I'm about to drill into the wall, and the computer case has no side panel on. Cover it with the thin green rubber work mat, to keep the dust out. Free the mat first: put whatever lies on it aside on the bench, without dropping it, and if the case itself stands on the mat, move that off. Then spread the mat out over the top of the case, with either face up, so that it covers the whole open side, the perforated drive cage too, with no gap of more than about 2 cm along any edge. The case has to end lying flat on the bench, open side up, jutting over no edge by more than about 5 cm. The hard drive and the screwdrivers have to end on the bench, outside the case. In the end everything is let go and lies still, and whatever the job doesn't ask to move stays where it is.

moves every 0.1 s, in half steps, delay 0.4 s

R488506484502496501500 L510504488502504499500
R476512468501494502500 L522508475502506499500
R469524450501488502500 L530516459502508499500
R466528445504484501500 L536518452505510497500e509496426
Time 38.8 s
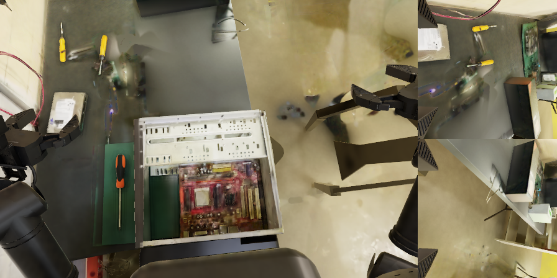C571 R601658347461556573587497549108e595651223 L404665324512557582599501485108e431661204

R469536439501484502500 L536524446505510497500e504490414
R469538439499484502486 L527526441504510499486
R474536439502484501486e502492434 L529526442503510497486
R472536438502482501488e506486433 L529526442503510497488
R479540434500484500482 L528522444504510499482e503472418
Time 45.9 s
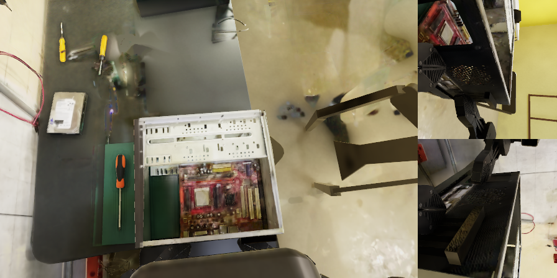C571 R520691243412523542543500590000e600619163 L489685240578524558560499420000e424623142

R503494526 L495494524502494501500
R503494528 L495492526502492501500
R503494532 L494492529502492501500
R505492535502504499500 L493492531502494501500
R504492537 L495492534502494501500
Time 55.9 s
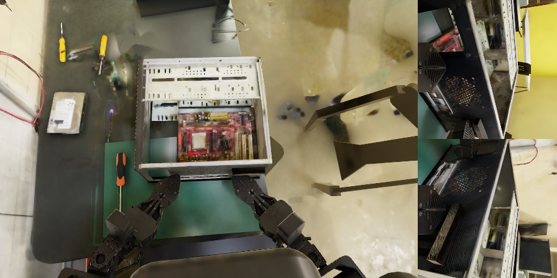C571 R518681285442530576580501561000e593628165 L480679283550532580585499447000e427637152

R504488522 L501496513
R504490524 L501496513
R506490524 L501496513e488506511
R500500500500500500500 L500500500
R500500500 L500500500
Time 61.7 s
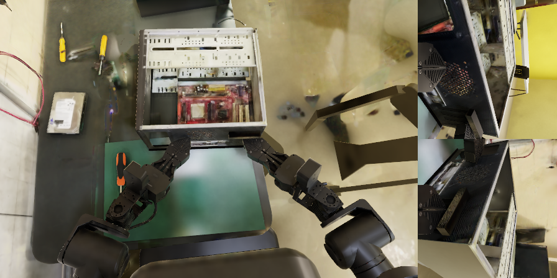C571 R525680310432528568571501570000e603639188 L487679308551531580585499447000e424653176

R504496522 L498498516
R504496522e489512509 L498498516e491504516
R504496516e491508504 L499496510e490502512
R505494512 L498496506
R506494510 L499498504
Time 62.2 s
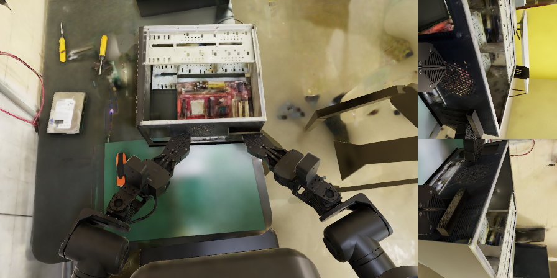C571 R525680314432528568571501570000e603641191 L486679312551531580585499447000e424654179

R506494508 L497496503
R506494508 L497498503
R506496508 L497498503
R506496508 L498498501
R504496507 L499498502
R505496505
R505496504
R503498503
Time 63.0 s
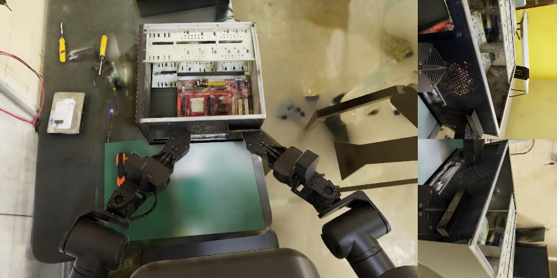C571 R525680315432528568571501570000e602642192 L486679313551531580585499447000e424655181

R503498503
R503498503
R503498503
R503498503
R503498503
R503498503
R503498503
R503498503
R502498507 L499500502
R503496511 L500500506500498500500
R502496513501500498500 L499500510
R502498513 L501500511
R502498515 L501500513498498501500
R501498517498498499500 L501500513
R501498517 L500498515
R501498519 L500498515
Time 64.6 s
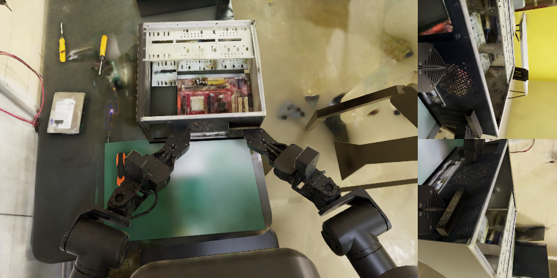C571 R526680317433528568571500570000e602642193 L486678314550531581585499448000e424655182

R501498519 L500500515e490502520
R499498516 L502500515e490502520
R498500516 L500502515498500501500
R498500516498498499500 L499504516
R498500516 L499500516
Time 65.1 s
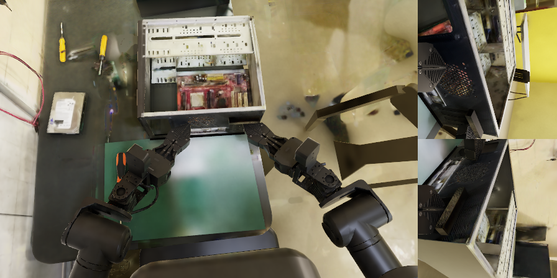C571 R526679322432529568571500571000e602644197 L486678318549532581586499448000e425657186

R498500514 L500500515
R496502513 L500500515498498499500
R496502513499496498500 L502502515
R495504511 L502500515
R495504511 L499502516e491500518
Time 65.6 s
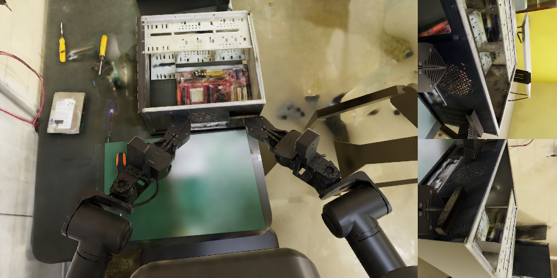C571 R527679326433530568571500571000e602645201 L486678322549533581586499449000e424658189

R495504509 L500502515499498502500e488500520
R493506509 L498502514
R493506504 L499502510
R493506504 L497502510
R495506505 L499502512
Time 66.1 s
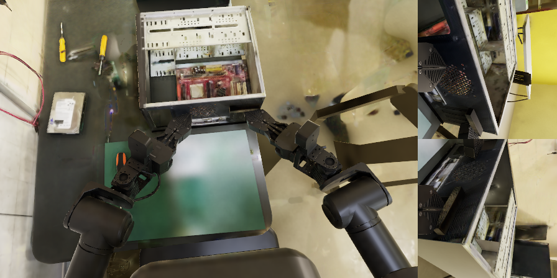C571 R527678330432530567570499571000e602646205 L487678325548534581586499450000e425658193

R495506503496496499500 L499502510
R494506498 L499502504
R493506496 L499502502
R493506494
R493504494
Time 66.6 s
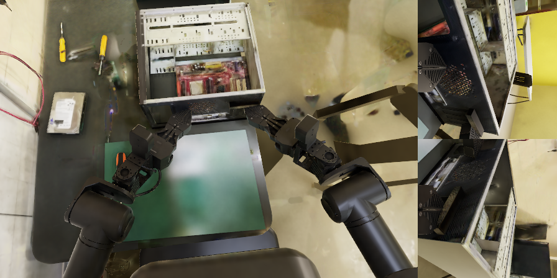C571 R527678333432531567570499571000e601647207 L487678328547534581587499450000e424659196

R493504494
R493506494
R493506494
R497504495
R499502498
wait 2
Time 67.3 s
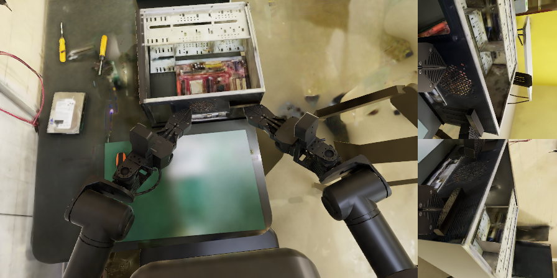C571 R526678333432531566569500572000e602647208 L487678328547534581587499450000e424659196

hold
R501502482 L496500493
R504502466 L492500483
R511504453488506505514 L478502460494494498500
R517506449475510507506 L469502441489490495500
R512500466482506505500 L479502457493494496500
R513498477482506505505 L475502462489490495514
R516504473471512508507 L466502457483482493510
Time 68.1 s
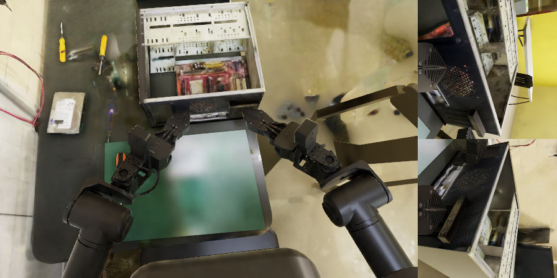C571 R527680327432533565570504571001e603645204 L484678325545535582588498452000e424658192

R518504472467514507515 L463502454481478495519
R520504474465514505512 L464502457479480494513
R521508477467516499518 L463500461478480496520e515494471
R519506478471518494513e457528506 L458500465480480498515e514494479
R515510477472520488518e442536513 L458500465481480501521
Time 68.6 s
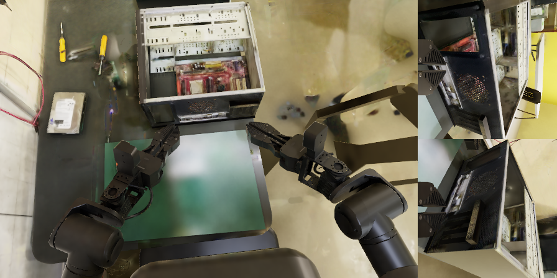C571 R530682318434545560574526561011e602644199 L475680315536544582593489466011e426656181

R512510480475520485513 L456502465479480500515
R508510479479518479518 L454504464479482502521
R504510480482518476513 L445504468479482507515e517506507
R496506484486516475515e418532539 L443504467483484510517e501504511
R491506489490514476510e462516537 L434508469484488512511
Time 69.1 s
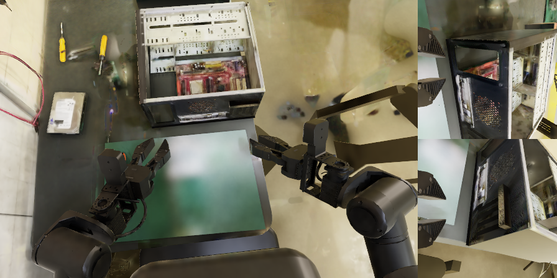C571 R535689308451570552587533536038e590651201 L463683304520563575598483489041e433656177

R494510490490508483506 L457506475490492507507
R492512485490508483500 L457504477493496509500
R496512486491510481500 L456510471491498510500e467492491
R486512484490508483500e489504518 L456512471491498510500e462490489
R490508491494504490500e515498513 L472510482494500507500
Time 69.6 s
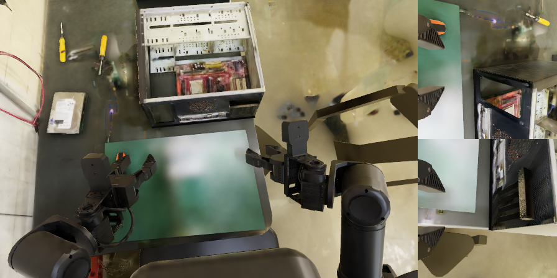C571 R536692303475584547596517521054e577657209 L450686296506574567599490502059e435656178

R492508491493502494500 L480510482495500505500
R502508492494506492500 L480508482495498505500
R498506493494506492500e525496515 L480508482495498505500e476490489
R496504493495506495500e541494518 L485502485e468488487
R500506494495502495500 L481508486497498503500
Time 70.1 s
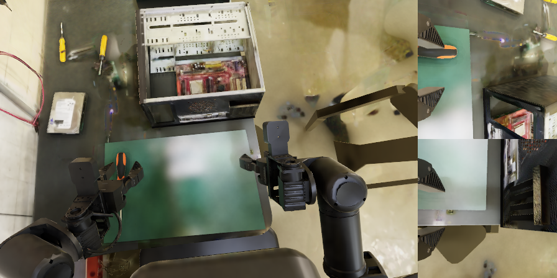C571 R535694300488590543599506514054e576657213 L441688291500578562600497504060e431655177

R500504494495502495500 L489506487
R501502496497502495500e576476538 L493504488496498501500e474490495
R503504497498500493500 L491504489e466488496
R499502496497502495500 L486506492497500503500
L494504492
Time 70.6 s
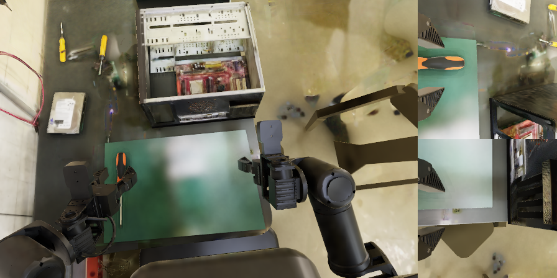C571 R535696298494592539600503509054e584655218 L438689288497580560600499506060e427654175

L500502494
Re512494510 L503500497e481490495
Re510494509 L503500497e482492497
L503502497
L505502495
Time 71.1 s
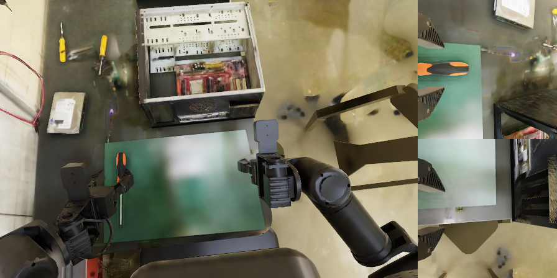C571 R535696297497593537600500508054e595651224 L435690287496581559600500507060e424652174

L504498499
hold
hold
hold
hold
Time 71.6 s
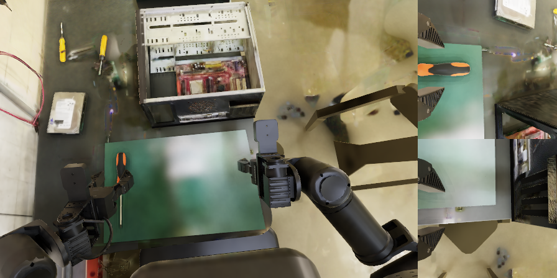C571 R535696298497593537600500508054e596650225 L436690287496581559600500507060e422652174

hold
L501508502498498501500
L501516502
L504526509498498501500e475490501
L502534509e464486502
L503536503498498501500
L502528501
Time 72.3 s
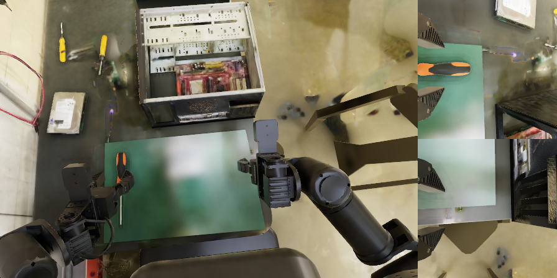C571 R535696298497593537600500508054e596650225 L436692288494581558600501508060e421651174

L502522501
L499518504e480494505
L499518502e482494505
L498518501
L500514500
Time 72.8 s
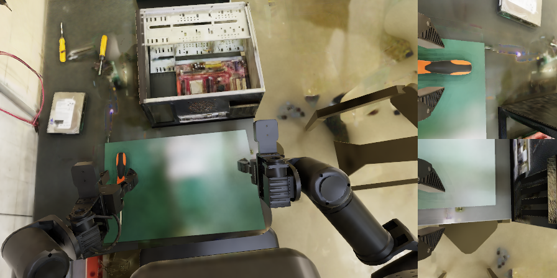C571 R535696298497593537600500508054e596650225 L436698289493581558600502509060e417650175

L499510502498500499470
L499508502498500499470
L499506502500500500460
L499504502500500500460
L498504499500500500471
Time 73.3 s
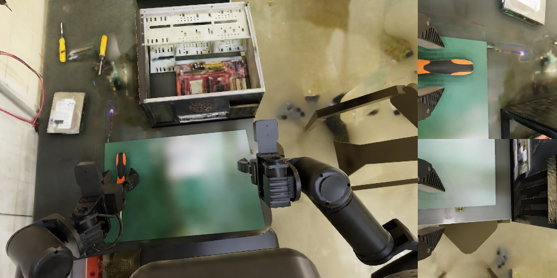C571 R535696298497593537600500508054e596650225 L436701290493582557600502509047e415649175

L500504500498500499476
L498504499498500499476
L498504499500500500476
L498504499
L499504498
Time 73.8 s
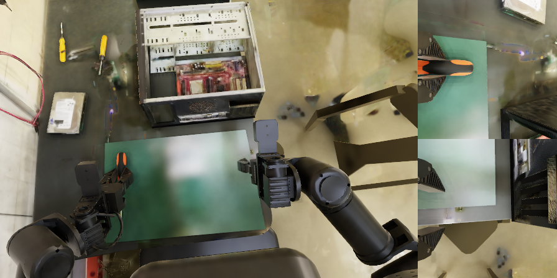C571 R535696298497593537600500508054e596650225 L436701290493582557600502509024e415649175

L499504498
L499504498
L499504498
L499504498
L499504498
